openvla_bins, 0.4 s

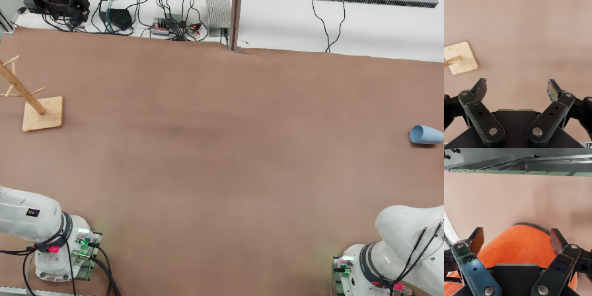R 1176 62 1181, -15 -25 96, -21 95 22, 84. L -461 -394 903, 1 41 91, 100 5 -4, 84. Camera 1124, 2 -45 -90

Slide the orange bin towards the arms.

126 124 136 128 123 117 255 128 128 128 128 128 128 255
